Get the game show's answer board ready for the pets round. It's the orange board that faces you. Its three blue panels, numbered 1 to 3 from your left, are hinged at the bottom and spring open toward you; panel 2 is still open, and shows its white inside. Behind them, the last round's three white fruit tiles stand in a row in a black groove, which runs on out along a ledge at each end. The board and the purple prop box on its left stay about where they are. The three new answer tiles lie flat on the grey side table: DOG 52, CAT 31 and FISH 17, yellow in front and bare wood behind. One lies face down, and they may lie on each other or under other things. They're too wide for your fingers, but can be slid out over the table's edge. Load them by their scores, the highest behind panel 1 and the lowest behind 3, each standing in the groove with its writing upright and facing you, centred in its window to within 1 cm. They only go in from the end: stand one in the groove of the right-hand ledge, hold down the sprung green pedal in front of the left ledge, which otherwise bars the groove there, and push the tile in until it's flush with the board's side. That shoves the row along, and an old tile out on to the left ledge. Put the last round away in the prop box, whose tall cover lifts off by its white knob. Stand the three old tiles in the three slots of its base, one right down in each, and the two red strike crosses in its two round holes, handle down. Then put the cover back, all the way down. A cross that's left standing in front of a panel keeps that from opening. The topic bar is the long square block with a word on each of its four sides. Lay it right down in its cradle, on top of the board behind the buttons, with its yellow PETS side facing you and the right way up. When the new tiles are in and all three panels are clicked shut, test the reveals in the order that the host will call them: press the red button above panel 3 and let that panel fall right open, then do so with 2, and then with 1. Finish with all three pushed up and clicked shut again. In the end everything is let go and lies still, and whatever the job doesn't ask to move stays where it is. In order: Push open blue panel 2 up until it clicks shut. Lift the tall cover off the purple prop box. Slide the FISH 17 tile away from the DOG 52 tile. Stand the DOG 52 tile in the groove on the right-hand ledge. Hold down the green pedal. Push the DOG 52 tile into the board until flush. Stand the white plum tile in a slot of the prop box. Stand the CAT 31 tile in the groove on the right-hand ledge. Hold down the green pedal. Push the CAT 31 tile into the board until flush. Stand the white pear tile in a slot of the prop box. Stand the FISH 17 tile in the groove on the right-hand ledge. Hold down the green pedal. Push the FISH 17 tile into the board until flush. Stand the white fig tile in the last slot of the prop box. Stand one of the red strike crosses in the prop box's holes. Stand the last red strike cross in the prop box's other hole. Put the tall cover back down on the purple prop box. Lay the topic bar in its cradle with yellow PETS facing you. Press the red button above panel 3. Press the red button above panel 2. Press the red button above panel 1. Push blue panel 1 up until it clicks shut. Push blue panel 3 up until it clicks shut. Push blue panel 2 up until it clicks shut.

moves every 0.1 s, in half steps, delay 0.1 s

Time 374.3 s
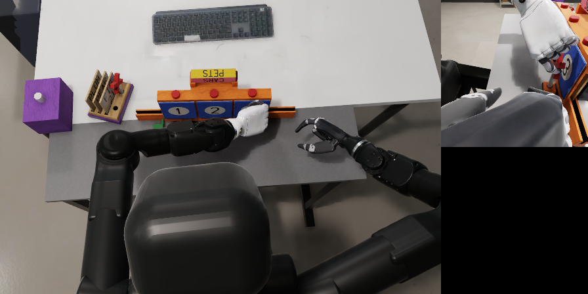C572 R549744339412547494491496600034e614681279 L517758361498579561600500504027e435712320

L465460459502494496490
L463472455500494496490e454488496
L448482476500490498490
L433490489500484498490
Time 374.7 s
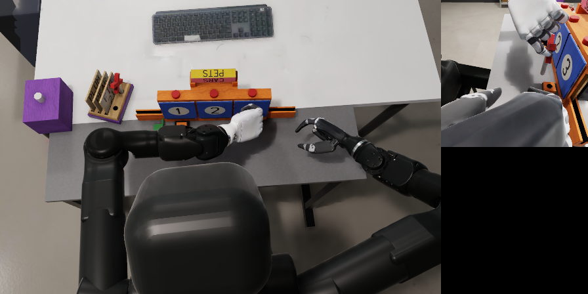C572 R549744339412547494491496600034e614681279 L510752353496579561600499508027e428710319

L420494496500480498490
L418498498500480498490
L420498496500482498490
L420496498502480496490
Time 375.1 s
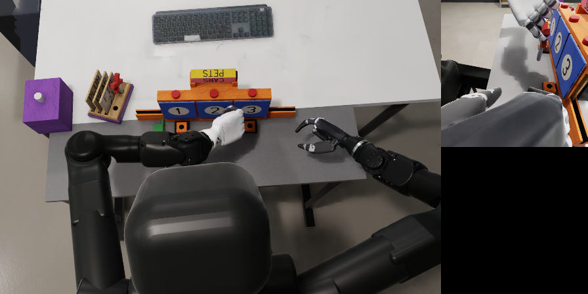C572 R549744339412547494491496600034e614681279 L495751352487579560598500520027e417710317

L420494500502480496490e438520471
L418496500500480496490e438524467
L418498498500480498490
L418500500500480498490
